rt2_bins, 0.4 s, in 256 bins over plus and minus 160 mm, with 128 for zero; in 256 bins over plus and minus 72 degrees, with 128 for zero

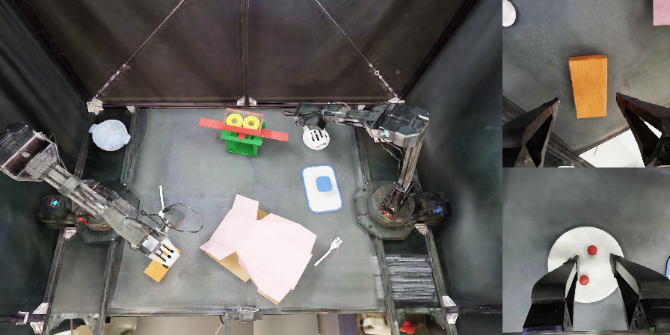R 274 -270 30, 11 -48 -87, -97 -25 1, 34. L -142 259 74, 1 1 -100, -58 -81 -1, 69. Camera -308 4 1033, 42 -2 -91, -2 -100 1

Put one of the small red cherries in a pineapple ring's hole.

0 129 124 122 128 128 128 136 128 128 128 128 128 128 13
